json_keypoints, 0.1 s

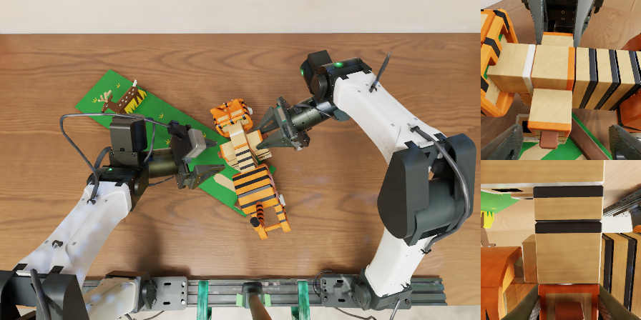R 322 -12 176, -26 83 -49, -96 -25 9, 31. L 284 82 175, 24 -91 -33, -95 -30 13, 59. Camera 65 33 784, 33 -1 -95, -1 -100 0
{"right": {"points": [353.5, -111.5, 235.3, 346.4, -5.4, 174.2, 297.2, -18.3, 178.8]}, "left": {"points": [254.7, 191.4, 215.5, 246.5, 70.3, 180.6, 321.1, 93.9, 170.3]}}

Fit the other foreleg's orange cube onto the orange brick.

{"right": {"points": [350.6, -100.7, 263.5, 328.5, -2.1, 197.8, 309.4, -8.1, 198.4]}, "left": {"points": [248.5, 218.6, 225.5, 240.2, 97.5, 190.2, 315.9, 120.6, 182.6]}}
